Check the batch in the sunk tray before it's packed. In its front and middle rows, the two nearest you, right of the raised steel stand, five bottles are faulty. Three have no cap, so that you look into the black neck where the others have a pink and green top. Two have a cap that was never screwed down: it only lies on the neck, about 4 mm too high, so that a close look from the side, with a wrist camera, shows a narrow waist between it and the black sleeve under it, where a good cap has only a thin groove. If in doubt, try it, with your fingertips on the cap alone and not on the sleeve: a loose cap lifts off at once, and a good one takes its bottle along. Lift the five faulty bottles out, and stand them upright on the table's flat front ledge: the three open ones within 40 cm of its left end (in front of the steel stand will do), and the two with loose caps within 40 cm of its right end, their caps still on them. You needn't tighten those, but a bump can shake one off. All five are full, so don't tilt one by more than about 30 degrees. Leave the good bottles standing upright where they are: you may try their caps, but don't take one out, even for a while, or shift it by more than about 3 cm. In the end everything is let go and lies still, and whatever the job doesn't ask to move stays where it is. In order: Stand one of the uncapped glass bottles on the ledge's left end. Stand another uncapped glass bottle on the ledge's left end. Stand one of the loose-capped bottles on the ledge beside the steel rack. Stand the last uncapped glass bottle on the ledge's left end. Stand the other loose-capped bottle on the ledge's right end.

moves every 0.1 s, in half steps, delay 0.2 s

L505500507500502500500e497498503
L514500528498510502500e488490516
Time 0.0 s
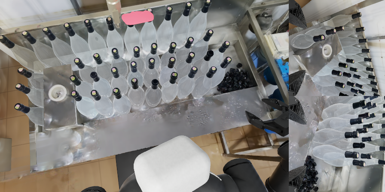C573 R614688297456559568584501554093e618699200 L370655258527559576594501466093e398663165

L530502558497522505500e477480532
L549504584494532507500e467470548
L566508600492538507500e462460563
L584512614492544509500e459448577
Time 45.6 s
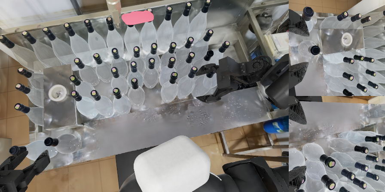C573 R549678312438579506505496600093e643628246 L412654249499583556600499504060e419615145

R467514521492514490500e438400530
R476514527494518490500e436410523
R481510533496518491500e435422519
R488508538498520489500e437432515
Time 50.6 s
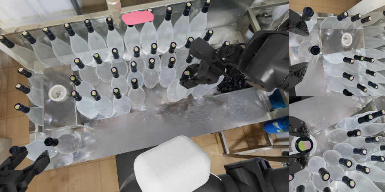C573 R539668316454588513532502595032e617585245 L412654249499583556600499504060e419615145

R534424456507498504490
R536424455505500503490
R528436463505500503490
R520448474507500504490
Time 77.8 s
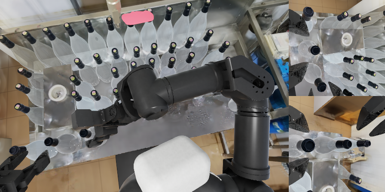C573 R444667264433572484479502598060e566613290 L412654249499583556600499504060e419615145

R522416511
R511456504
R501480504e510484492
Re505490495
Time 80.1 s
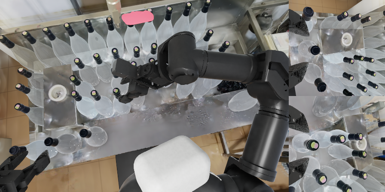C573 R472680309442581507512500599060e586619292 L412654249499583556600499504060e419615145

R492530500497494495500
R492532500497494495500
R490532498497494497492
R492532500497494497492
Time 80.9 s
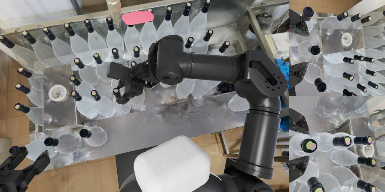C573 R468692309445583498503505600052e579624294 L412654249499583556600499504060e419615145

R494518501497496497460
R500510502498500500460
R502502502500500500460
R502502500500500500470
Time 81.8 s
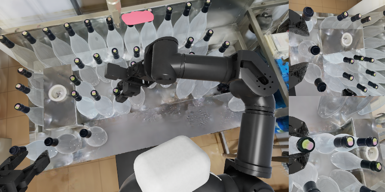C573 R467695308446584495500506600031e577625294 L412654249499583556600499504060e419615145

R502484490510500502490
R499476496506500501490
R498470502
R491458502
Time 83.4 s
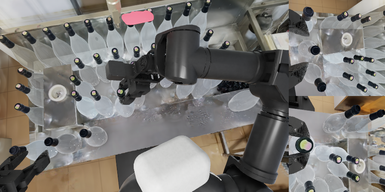C573 R477666296449585488481502598031e585609288 L412654249499583556600499504060e419615145

R517440471505488507490
R508456483503492505490
R503464486503496505490
R497472495503498505490
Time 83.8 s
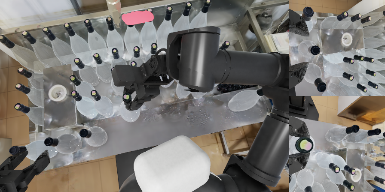C573 R482658290450585484474502596031e589605285 L412654249499583556600499504060e419615145

R494476499503498505490
R494478501
R492478500
R492478498
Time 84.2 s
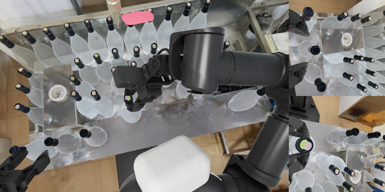C573 R483657289450585485473501596031e590604285 L412654249499583556600499504060e419615145

R492478498
R494484501
R496490501
R498496502
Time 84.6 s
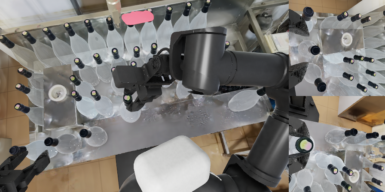C573 R482655289448584485473500596031e590604284 L412654249499583556600499504060e419615145

hold
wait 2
R505498503e506502499
R520496512500502502490e521506496
R539496527502506502490e542510493
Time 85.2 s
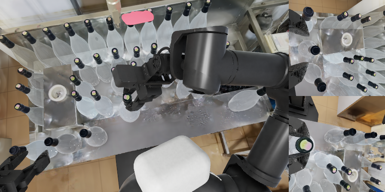C573 R482654289448584485472500596031e592604284 L412654249499583556600499504060e419615145

R561498540502510502490e560516488
R582500548502512502490e576522482
R602502551502514502490e590528472
R616508552502518502490e598536462
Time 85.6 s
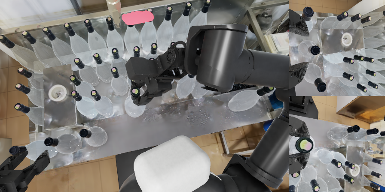C573 R491653295445583488477498597031e600606282 L412654249499583556600499504060e419615145

R627514546502520502490e603542451
R637520538502520502490e605548439
R643526529500522500490e602554428
R646532517500522500490e595560418
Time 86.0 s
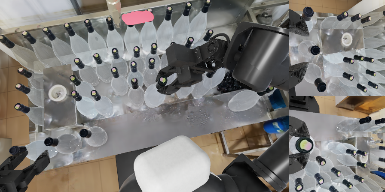C573 R518653306442581498490495599031e622615271 L412654249499583556600499504060e419615145

R642538504500522502490e587564408
R637542491498524502490e577566400
R627544480496524499490e561564399
R617548470496522499490e549564398
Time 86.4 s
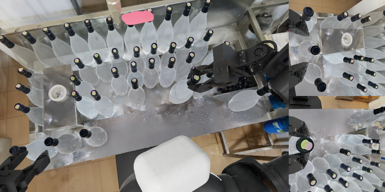C573 R544658309441581507505495600031e638625256 L412654249499583556600499504060e419615145

R604546463496520501490e537562397
R589546460496518501490e525556403
R572542458494516499490e515548413
R558538461494516499490e507540428
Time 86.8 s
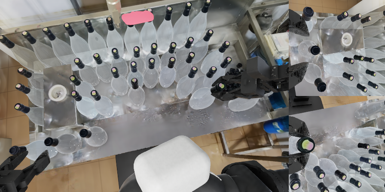C573 R569667302442580515522497598031e648639234 L412654249499583556600499504060e419615145

R544532467496512499490e503534439
R531526472496508501490e500526453
R516518481496504499490e500516473
R504512489e500506492
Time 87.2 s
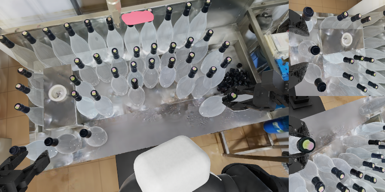C573 R579672296444580519531499595031e649646221 L412654249499583556600499504060e419615145

R499508496
R498508498
R497508495
R498506498
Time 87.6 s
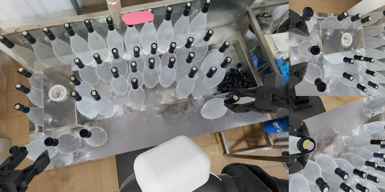C573 R580673295444581519531499595031e649647219 L412654249499583556600499504060e419615145

R498506498
R498506498
R498504498
hold
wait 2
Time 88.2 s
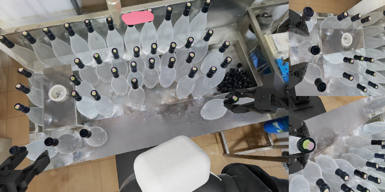C573 R580673295444581518531500595031e649647219 L412654249499583556600499504060e419615145

R500502500
R500504500
R500506500
R500506500
R500506500
R500504500
R502504500
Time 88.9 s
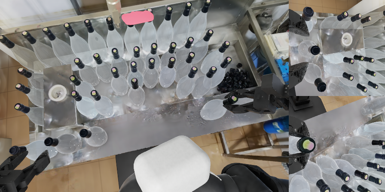C573 R580675295444581518531500595031e649647219 L412654249499583556600499504060e419615145

R502506500
R500506500
R500506500
R500504500
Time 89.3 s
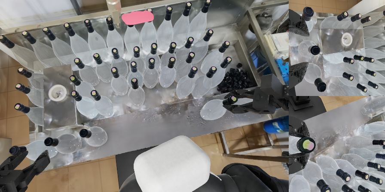C573 R580676295445581518531500595031e649647218 L412654249499583556600499504060e419615145

R500504500
R500504500
R500506500
R500506500
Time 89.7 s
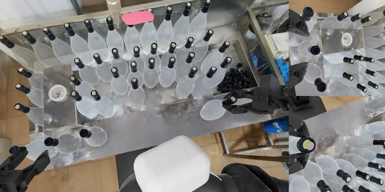C573 R580676295444581518531500595031e649648218 L412654249499583556600499504060e419615145

R502506500
R502504500
R500506500
R500506500
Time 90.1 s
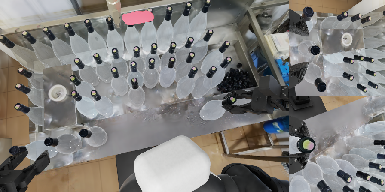C573 R580677295444581518531500595031e649648217 L412654249499583556600499504060e419615145

R500506500
R500504498
R500504500
R500506500
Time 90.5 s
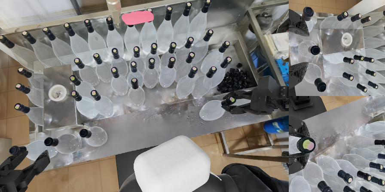C573 R580678295444581518531500595031e649648217 L412654249499583556600499504060e419615145

R500500500
hold
hold
hold
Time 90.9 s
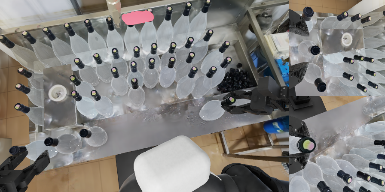C573 R580678295444581518531500595031e649648217 L412654249499583556600499504060e419615145

hold
R500500500500500500530
R500500500500500500530
R500502500500500500527
R498504498500500500512
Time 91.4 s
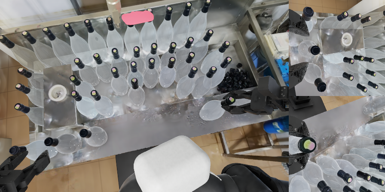C573 R580678295444581518531500595040e649648217 L412654249499583556600499504060e419615145

R498504498
R498504498
hold
hold
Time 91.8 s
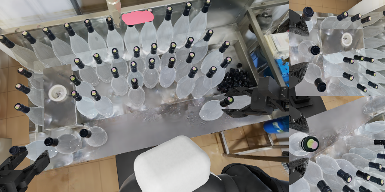C573 R580678295444581519531499595059e649648217 L412654249499583556600499504060e419615145

R509476496
R518450494
R534414495
R541396492
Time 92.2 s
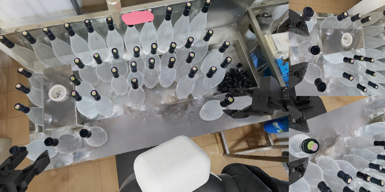C573 R580676294444581517530501595059e649648217 L412654249499583556600499504060e419615145

R536404495
R527424498
R515460499
R504486501
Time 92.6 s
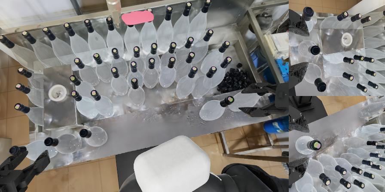C573 R587658292444581518531500595059e649644219 L412654249499583556600499504060e419615145

hold
hold
hold
hold
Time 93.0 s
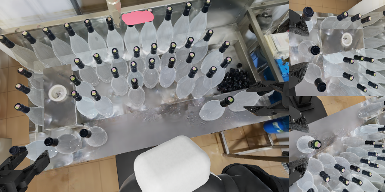C573 R589655292444581519531499595059e649643220 L412654249499583556600499504060e419615145

hold
hold
hold
hold
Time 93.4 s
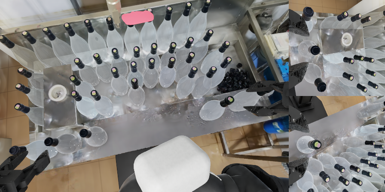C573 R589655292444581519531499595059e649643221 L412654249499583556600499504060e419615145

hold
hold
hold
hold
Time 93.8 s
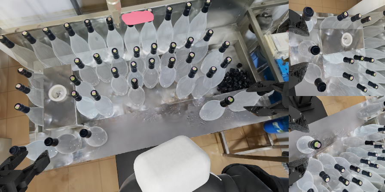C573 R589655292444581519531499595059e649643221 L412654249499583556600499504060e419615145

done
